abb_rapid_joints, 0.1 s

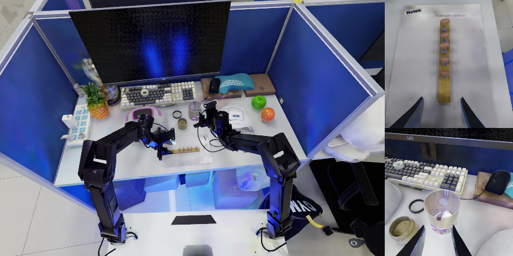R joints 28 114 66 32 3 0, 512 -49 126, 87 39 -30, 41 -91 0, 29. L joints -15 110 72 -35 36 67, 362 109 44, 6 -64 -77, -100 -8 0, 42. Camera -103 26 886, 57 -2 -82, -3 -100 0
T_ROB_R: MoveAbsJ [27.8,113.8,65.8,32.2,3.1,0.1], vmax, fine, tool0;
T_ROB_R: g_MoveTo 28.6;
T_ROB_L: MoveAbsJ [-14.8,109.8,71.6,-35.4,36.3,66.9], vmax, fine, tool0;
T_ROB_L: g_MoveTo 42.1;

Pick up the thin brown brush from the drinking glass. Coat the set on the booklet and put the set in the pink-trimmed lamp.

T_ROB_R: MoveAbsJ [28.1,118.1,70.7,30.2,4.7,0.9], vmax, fine, tool0;
T_ROB_R: g_MoveTo 27.7;
T_ROB_L: MoveAbsJ [-15.3,111.2,69.6,-30.9,36.0,65.6], vmax, fine, tool0;
T_ROB_L: g_MoveTo 41.7;
